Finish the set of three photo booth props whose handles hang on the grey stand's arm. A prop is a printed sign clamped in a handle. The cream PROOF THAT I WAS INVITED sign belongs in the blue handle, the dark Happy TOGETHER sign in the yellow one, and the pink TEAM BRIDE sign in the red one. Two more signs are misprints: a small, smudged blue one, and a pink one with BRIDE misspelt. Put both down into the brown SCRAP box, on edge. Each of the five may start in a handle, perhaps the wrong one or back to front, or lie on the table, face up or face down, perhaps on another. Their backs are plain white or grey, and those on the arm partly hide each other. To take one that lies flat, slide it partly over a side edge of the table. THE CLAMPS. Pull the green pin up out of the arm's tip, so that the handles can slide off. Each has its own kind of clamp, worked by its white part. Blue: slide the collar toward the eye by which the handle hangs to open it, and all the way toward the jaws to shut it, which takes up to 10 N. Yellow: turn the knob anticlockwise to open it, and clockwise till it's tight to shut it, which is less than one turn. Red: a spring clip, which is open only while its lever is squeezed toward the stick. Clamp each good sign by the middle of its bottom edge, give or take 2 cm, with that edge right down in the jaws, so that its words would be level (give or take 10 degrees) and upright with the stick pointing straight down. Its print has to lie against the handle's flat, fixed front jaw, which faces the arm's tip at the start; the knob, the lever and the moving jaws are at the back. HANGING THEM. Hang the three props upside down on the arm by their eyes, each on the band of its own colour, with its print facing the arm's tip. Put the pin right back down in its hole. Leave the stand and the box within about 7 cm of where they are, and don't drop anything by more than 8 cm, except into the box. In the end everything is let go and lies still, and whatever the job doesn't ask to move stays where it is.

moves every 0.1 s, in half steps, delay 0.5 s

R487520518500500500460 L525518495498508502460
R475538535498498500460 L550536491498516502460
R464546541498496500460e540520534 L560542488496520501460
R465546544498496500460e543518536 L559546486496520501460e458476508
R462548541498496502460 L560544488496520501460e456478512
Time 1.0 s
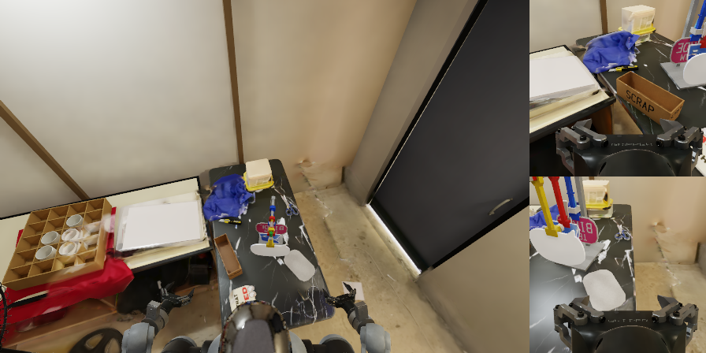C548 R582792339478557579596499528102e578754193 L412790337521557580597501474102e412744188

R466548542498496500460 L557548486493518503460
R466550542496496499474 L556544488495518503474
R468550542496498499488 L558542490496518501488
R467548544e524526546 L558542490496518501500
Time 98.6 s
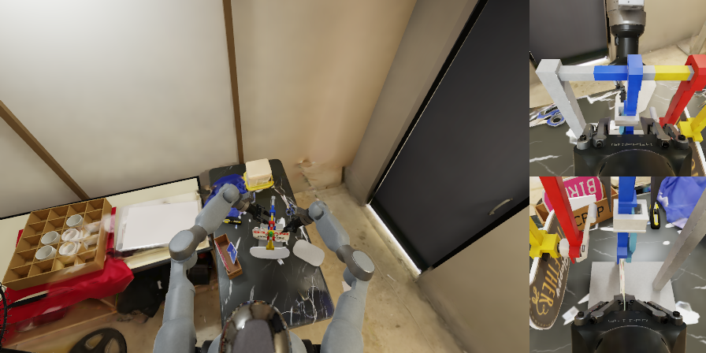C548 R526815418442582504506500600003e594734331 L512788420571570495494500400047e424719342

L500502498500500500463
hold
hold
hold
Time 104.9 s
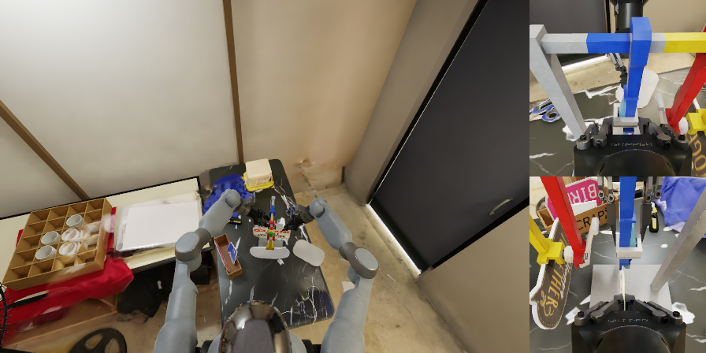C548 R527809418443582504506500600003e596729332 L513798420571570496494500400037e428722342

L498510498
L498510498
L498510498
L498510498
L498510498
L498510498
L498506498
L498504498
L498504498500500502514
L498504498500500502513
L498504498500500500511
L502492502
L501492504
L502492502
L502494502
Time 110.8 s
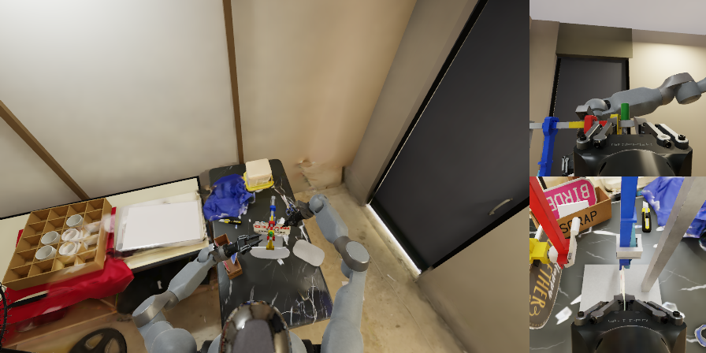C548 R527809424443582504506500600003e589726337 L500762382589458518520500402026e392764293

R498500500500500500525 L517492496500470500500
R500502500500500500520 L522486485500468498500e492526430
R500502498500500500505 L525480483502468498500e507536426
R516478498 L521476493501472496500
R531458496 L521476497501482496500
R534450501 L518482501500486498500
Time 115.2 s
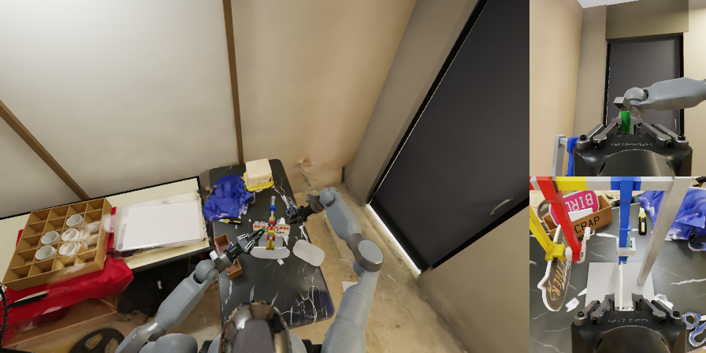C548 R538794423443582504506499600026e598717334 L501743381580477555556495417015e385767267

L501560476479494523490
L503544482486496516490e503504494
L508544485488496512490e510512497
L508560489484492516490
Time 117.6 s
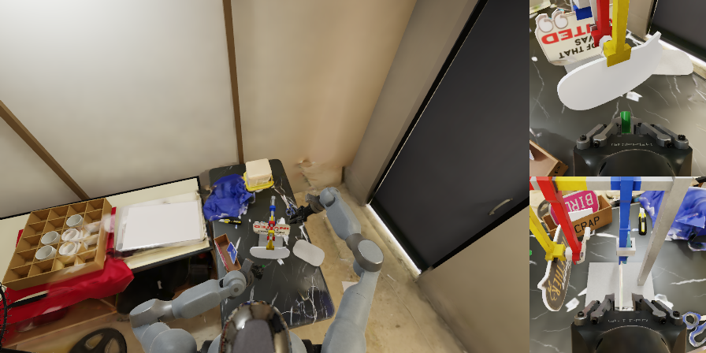C548 R538794423443582504506499600026e598717334 L502816366538577551585493447015e390762293

L498538498493498507490e512488528
L500542498495498505490e509480534
L500540500497498506490
L499534496497498506490
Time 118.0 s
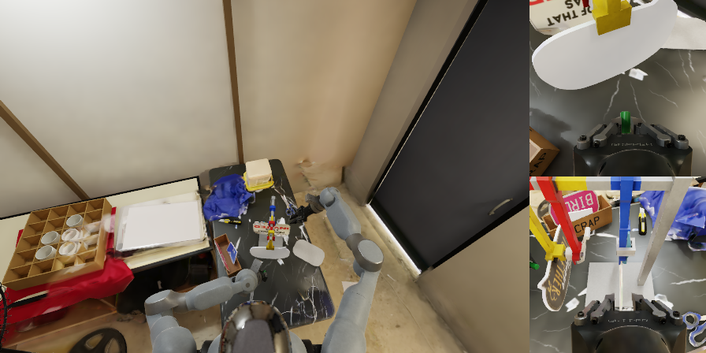C548 R538794423443582504506499600026e598717334 L504831364526587542588497452015e399763302

L500526498e505482525
L498524498e498472530
L493518503
L494516499
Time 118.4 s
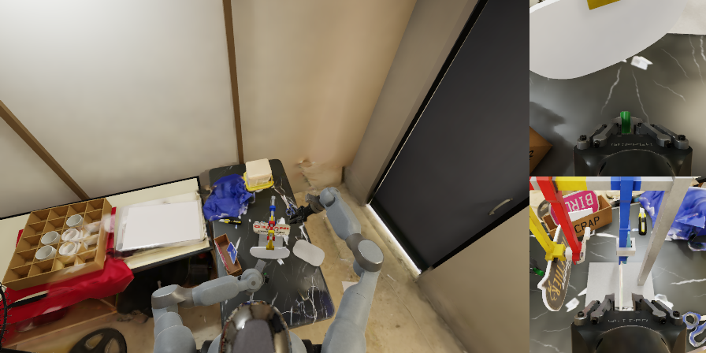C548 R538794423443582504506499600026e598717334 L505839364521590539589499454015e403762307

L498514498e497476522
L500514498e498470530
L495512503
L498512500
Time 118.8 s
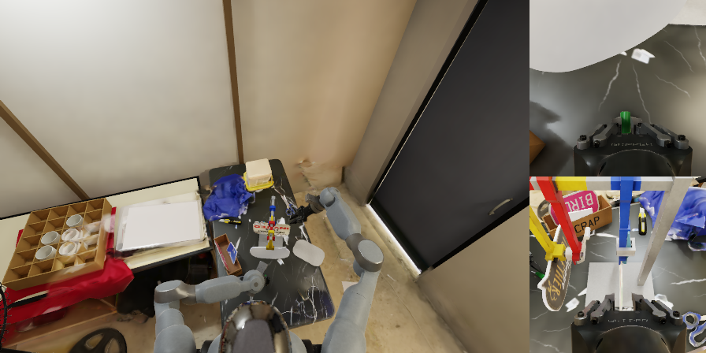C548 R538794423443582504506499600026e598717334 L505844363520590538589500455015e404760311

L500508498
L501506496e499488510
L499506496e499488510
L499504496
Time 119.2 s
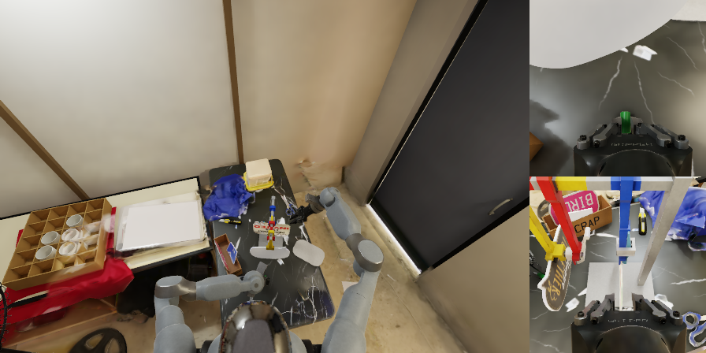C548 R538794423443582504506499600026e598717334 L505846363519590538589500455015e404756315

L499506496
L499506496
L499504496
L499504496
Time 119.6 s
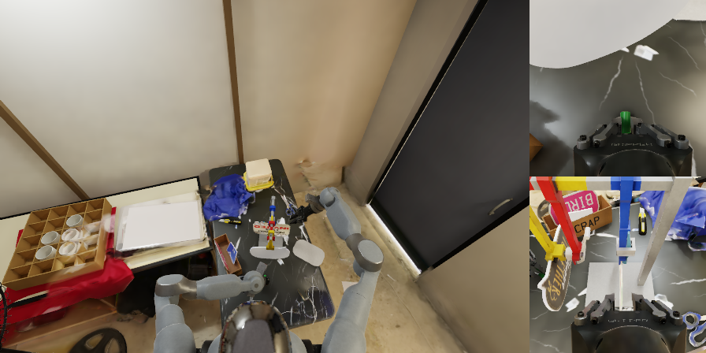C548 R538794423443582504506499600026e598717334 L505847364519590538589500455015e405755316

L499504496498500500514
L499504496498500500511
L499504496500500500509
hold
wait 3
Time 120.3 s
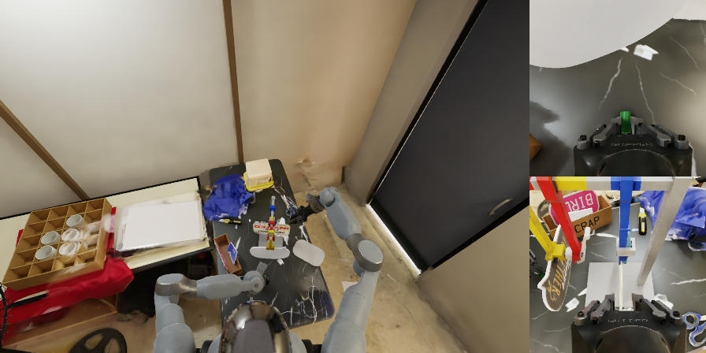C548 R538794423443582504506499600026e598717334 L505847364519590538589500455020e405755317

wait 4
L492456485500502500500
L482414469
L492402483505512491507
L500414498508522483507
L494428515509526481505e430424496
L500432526511528477500e436418495
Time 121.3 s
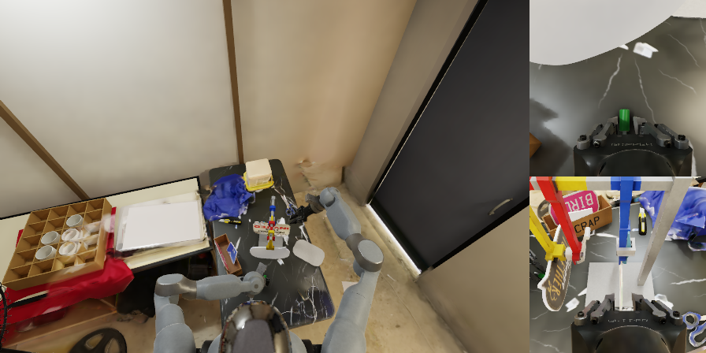C548 R538794423443582504506499600026e598717334 L504847362519591538589500455025e403754316

L495438532513530478500
L492444527513530480500
L492444529511528479500
L493444531511528479500e464446483
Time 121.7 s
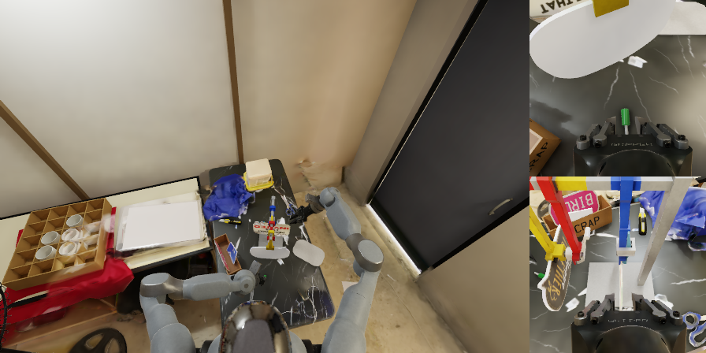C548 R538794423443582504506499600026e598717334 L502830361530587539584495446031e392746314

L488444539513528480500e470450486
L489444537513528480500
L486446538511526479500
L488446539511526479500
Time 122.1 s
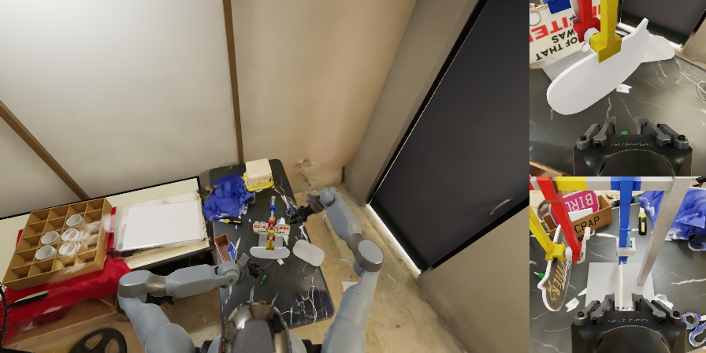C548 R538794423443582504506499600026e598717334 L502816367552577537568488428031e380732311

L486448542513526482500
L486446544513526480500
L487442547513526480500
L488444545513528480500e518516519
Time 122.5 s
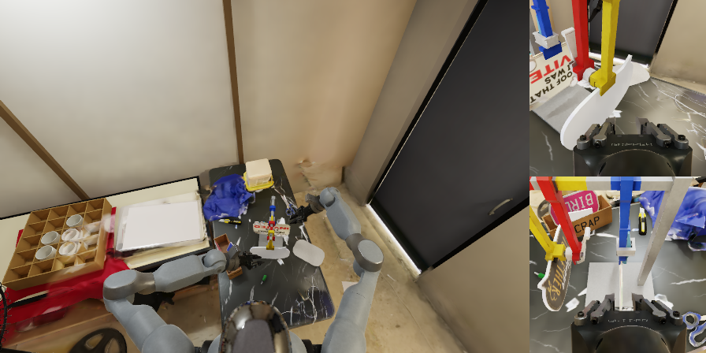C548 R538794423443582504506499600026e598717334 L502803372572563530548486413031e374723307

L490442545513528480500e525522526
L487446547513526478500
L490446545513526478500
L487446547511524479500
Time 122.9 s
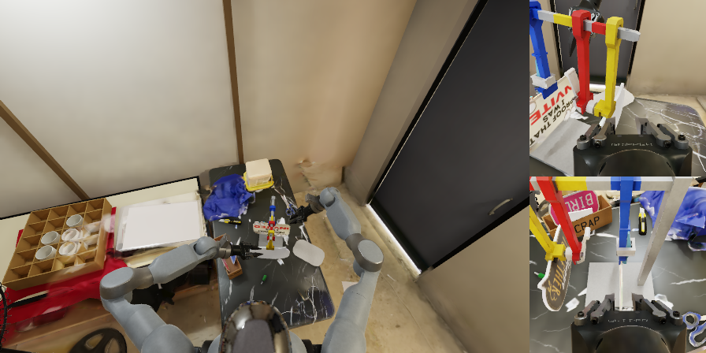C548 R538794423443582504506499600026e598717334 L500791378586548517526488404031e374721308

L491468535508512489500
L493492523
L497502504
hold
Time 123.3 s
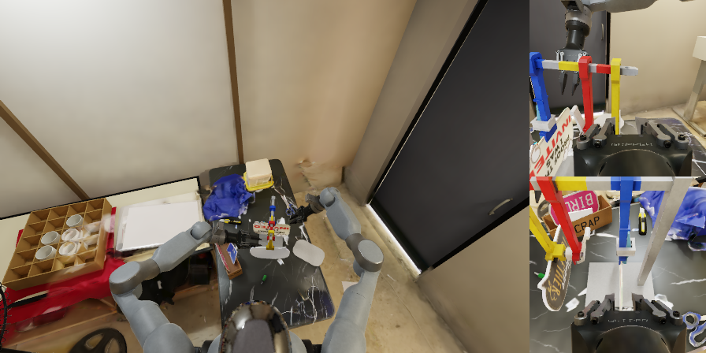C548 R538794423443582504506499600026e598717334 L500778384595532500502495400031e379724313

hold
hold
hold
L523508497
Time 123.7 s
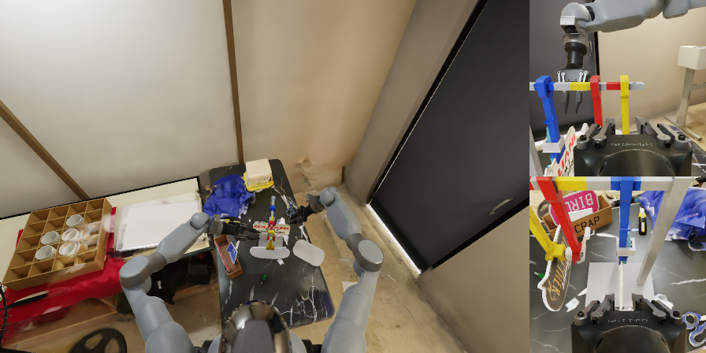C548 R538794423443582504506499600026e598717334 L498772389596526494494500400031e385725319

L541514494
L546516490
L535514493
L519508497
L517506496
L518506499
L521508495
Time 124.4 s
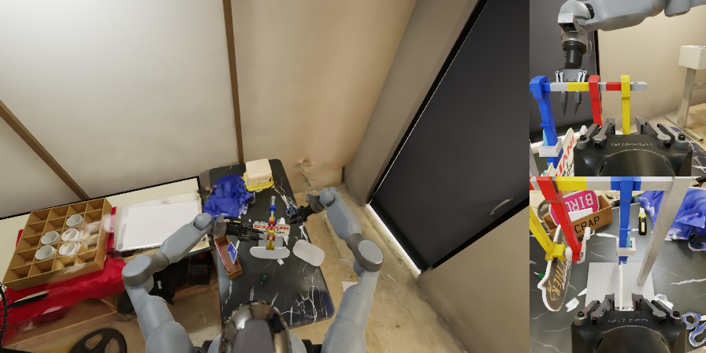C548 R538794423443582504506499600026e598717334 L503774389597525494494500400031e386726320

L515506496
L512506498
L512504498
L512506498
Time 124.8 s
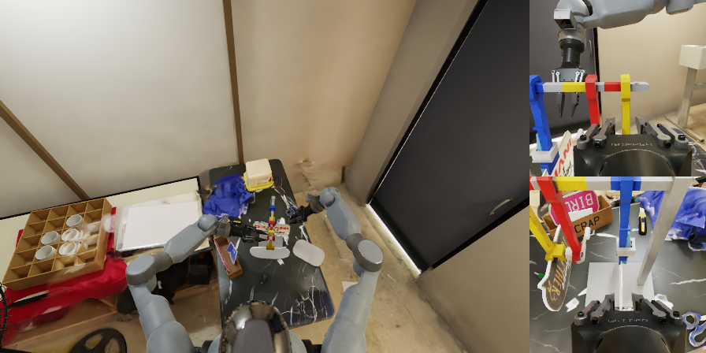C548 R538794423443582504506499600026e598717334 L508775389597525494494500400031e388727321

L512506498e506514499
L510504497e504512499
L504498499498500500469
L502498500500500500469
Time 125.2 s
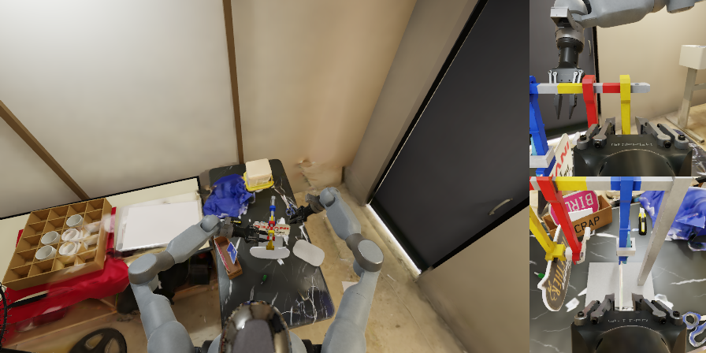C548 R538794423443582504506499600026e598717334 L511776388597525494493500400031e389728322

L502498500500500500479
L502498502500500500486
L502498502500500500486
L500498502500500500486
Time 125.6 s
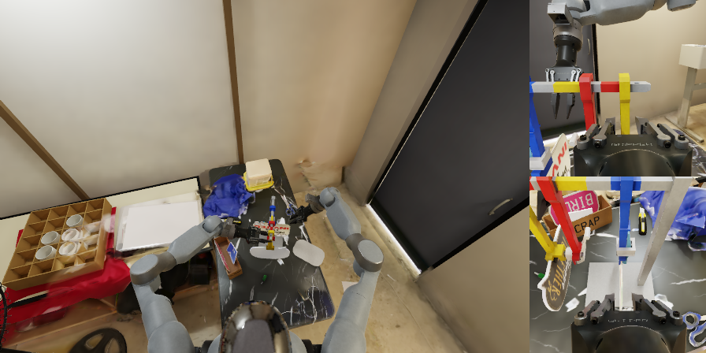C548 R538794423443582504506499600026e598717334 L513777388596526493493500400026e390729322

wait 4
L498500469
L497500439
L497502439
L495496437502502500490
L487492434504500499490
L491494448e469504463
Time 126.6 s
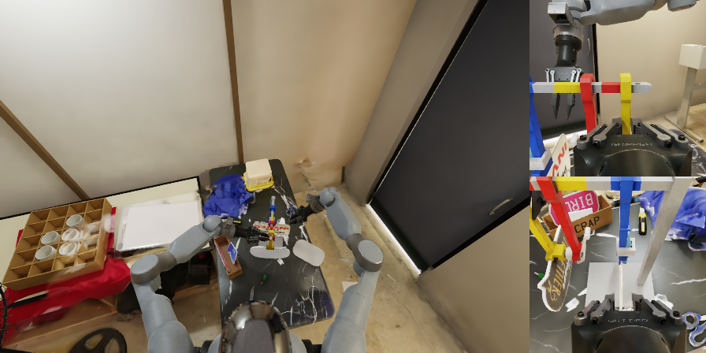C548 R538794423443582504506499600026e598717334 L513777388596526494494499400014e390729322

Re497486504 L478480473512500500490e469500461
Re497484504 L457456492523496497490
R506502501 L446452496525494497490
L451456489525496497490
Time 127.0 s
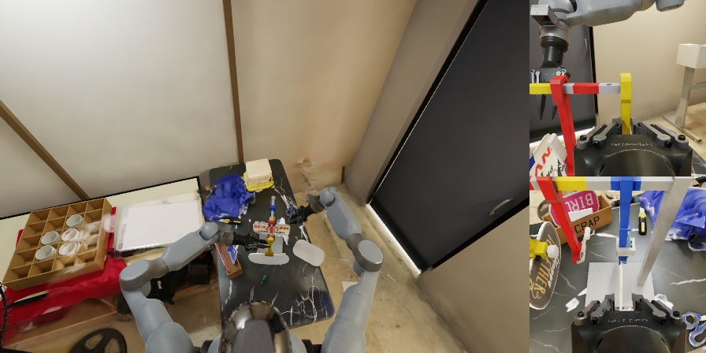C548 R538794423443582504506499600026e598716334 L511776377596526494494501400014e383728315

L449452489527496498490
L447450492527496498490
L449450493527496498490
L448450495528494500490
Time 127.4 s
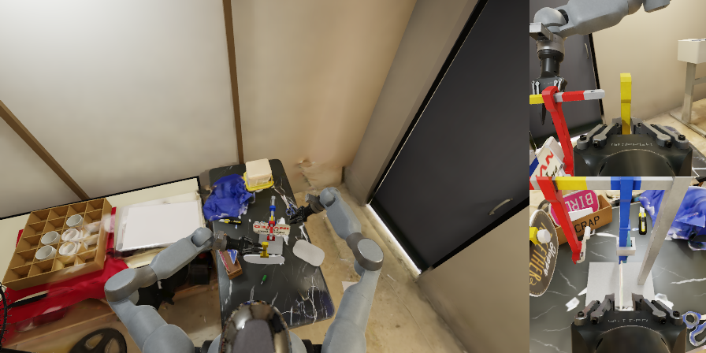C548 R538794423443582504506499600026e598715335 L504772372597526499496511401014e375726306

L450454495526496500490
L452454495530496500490e476484442
Re497486504 L450458499534492505490e477482438
Re497486504 L454462499535492507490
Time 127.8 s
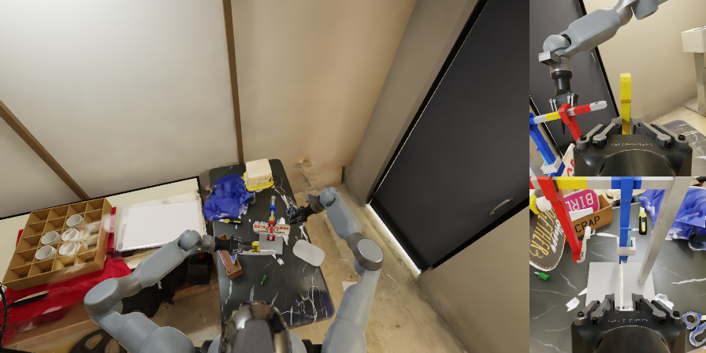C548 R538794423443582504506500600026e598715335 L493763370597524506499529404014e367720295

L464466499535494509490
L472476500533494511490
L475478503533492511490
L479482503535492513490
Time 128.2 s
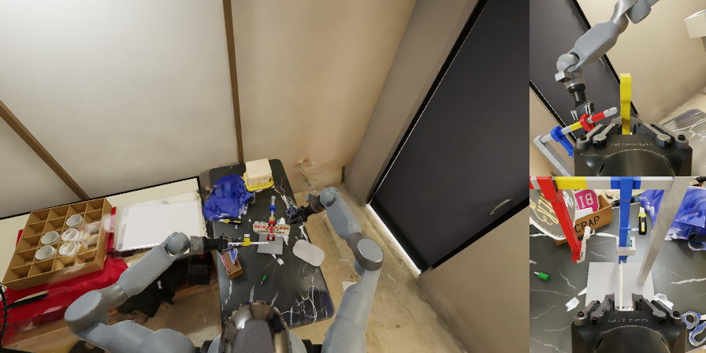C548 R538794423442582504507500600026e598714335 L482754370596523515502549413014e361716284

L484486502532492515490
L488488502532494515490
L490492503532492515490
L491494505532492515490
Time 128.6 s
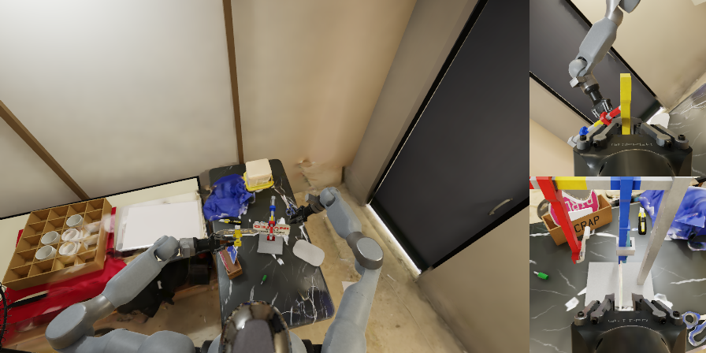C548 R538794423443582504506499600026e598713335 L473749371593525527502569428014e358711274

L495496503532492517490
Re495488503 L497500506530492518490
Re495486503 L497500504530492518490
L499502504530490516490
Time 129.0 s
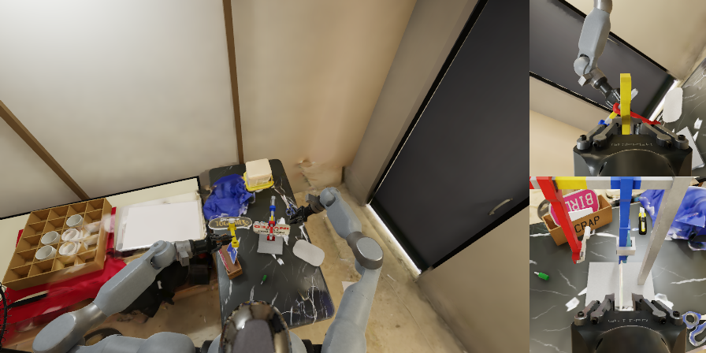C548 R538794423443582504506500600026e598713335 L469747373588527539497585447014e357707267

L501504504530490516490
L506506503530492518490
L505506505530492518490
R491476480500502502521 L505506505526492516490
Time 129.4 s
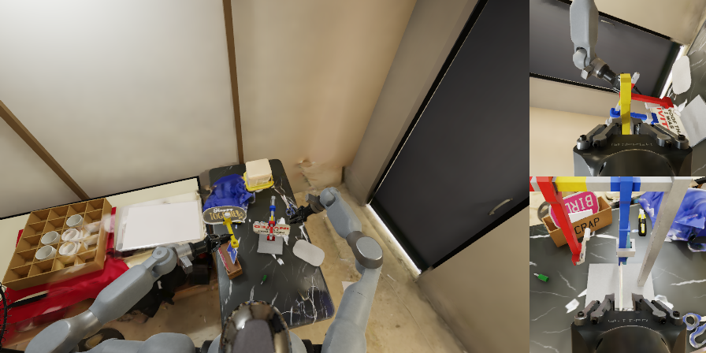C548 R538794423443582504506499600026e598712335 L467746376581528552488594467014e356704262

R483454463501504506521 L508506501520494513490
R480442453503504508515 L510504501518494513490
R485464465 L508502499511498508490
R483462463501500504500 L508504499511498506490
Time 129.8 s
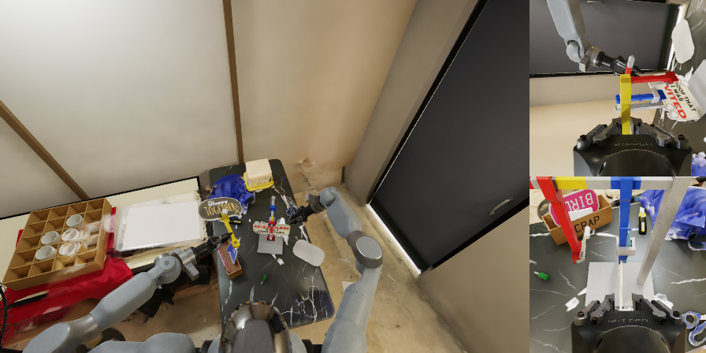C548 R538794423443582504506500600026e599711335 L466747378572526564476596488014e356703261

R480454457503504507500 L503506507519494511490
R479442452503504508500 L508508503520494513490
R485464465 L508504499511498508490
R480462469501502506500 L506506499511496508490
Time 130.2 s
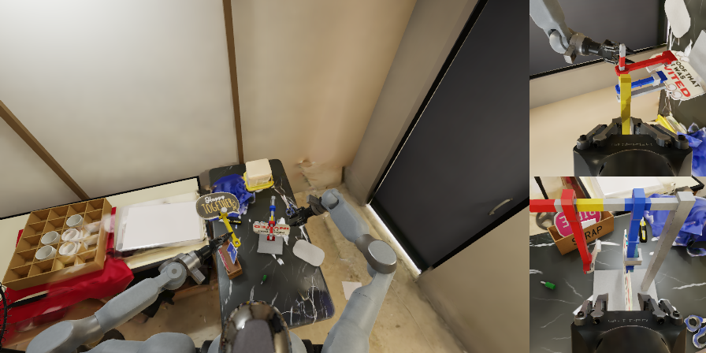C548 R536786417440580507510499600046e607708329 L466749380566523571467594501014e356704262

R475454462503506508500 L503504505518494513490
R470444455505506511500 L510508501518494513490
R464446454503506510500 L507508505520494513490
R460448458502506512500 L507510505520494513490e506536515
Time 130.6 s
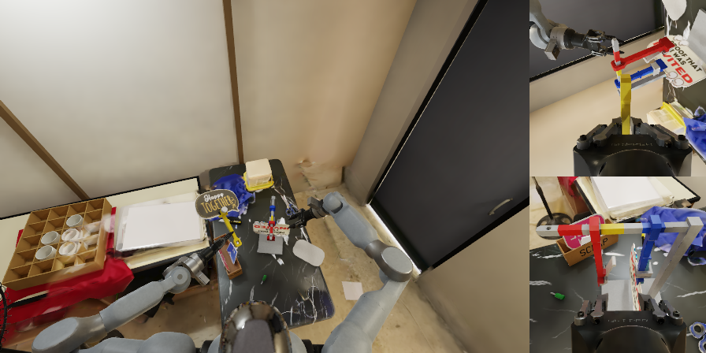C548 R533778410437577510512498599046e615705322 L467750381562519576459591510014e357706265

R457450462504504513500e523510469 L503510507518494513490e506538513
R457452464504506513500 L501506508518492513490
R451452465504506515500 L501506508520492513490
R450454467504506515500 L503510507520494513490
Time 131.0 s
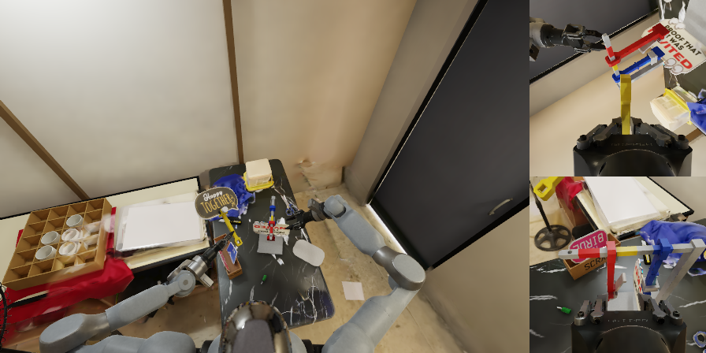C548 R528768403433573514517496598046e621704315 L467751383556514581451585520014e357709268

R448458470502508514500 L501512508518492513490
R445458472502508514500 L501510508518492513490
R443458472504506515500 L503510507520492513490
R467476479503502508500 L501508504511496508490e508536497
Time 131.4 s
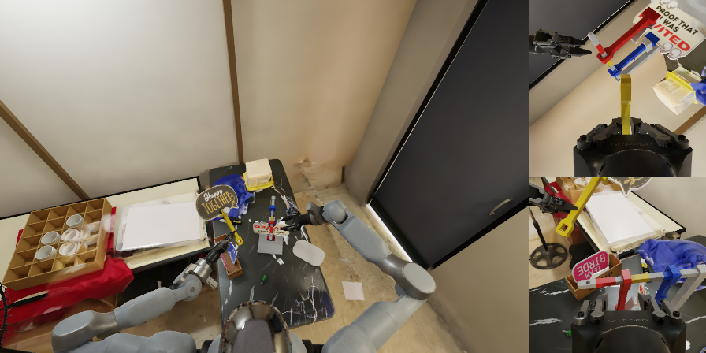C548 R519758397428566520522495597046e626705310 L468752385551507586441576529014e358716272

R464478481501504510500 L501510504509496507490e509540491
R454466485502508514500e502494498 L499500508518494513490
R441462473504508515500e500494500 L503508508520492513490
R462478480503504508500 L499508506511494508490
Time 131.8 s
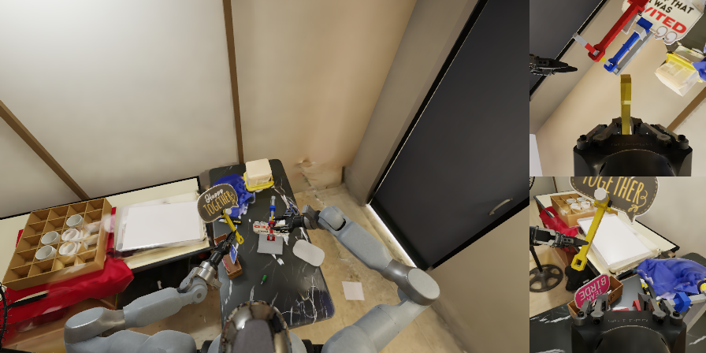C548 R508748393423557527529495596046e627707307 L468753386546499589432565536014e360723276

R459476478503502510500 L501510504511496508490e512540486
R450466485502508514500 L501504506518494513490e517554480
R441462475504506517500 L497512510516492512490
R459476478503502510500 L497508508511494508490
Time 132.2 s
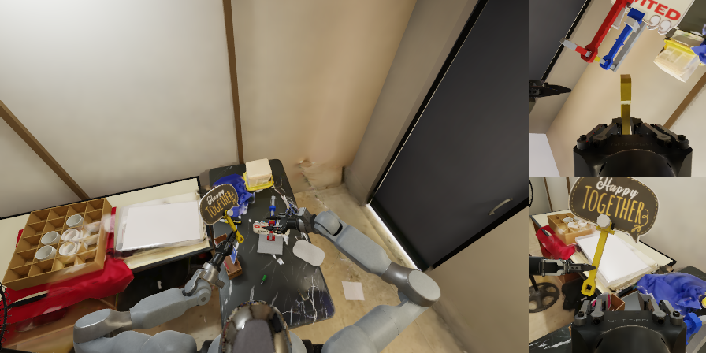C548 R500741390419549532535495594046e628707306 L469754388543492590426555540014e363731276

R466482481501502508500 L499504506509496505490e515536482
R467480487501504508500e494492511 L502502502511498508490e518540474
R468482485501502508500e494490511 L497504504509496507490
R475486488501502506500 L497502504507496505490
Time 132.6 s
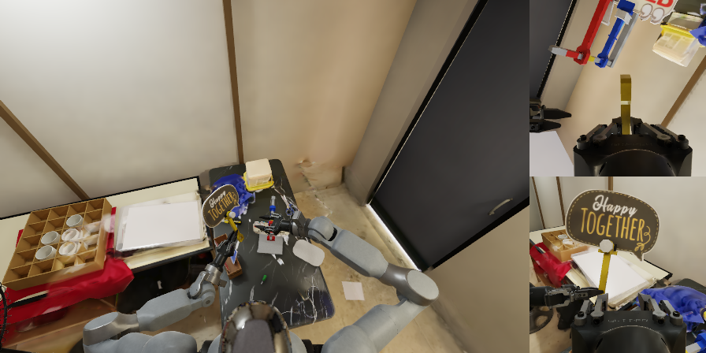C548 R491735388417541538540496592046e627708307 L469755389540485591421544542014e366739275

R481490489 L500502502508498503490
R483492490499500504500 L500502502506498503490e516534472
R487494494 Le519536466
R487496494499502504500 L498500500504498503490
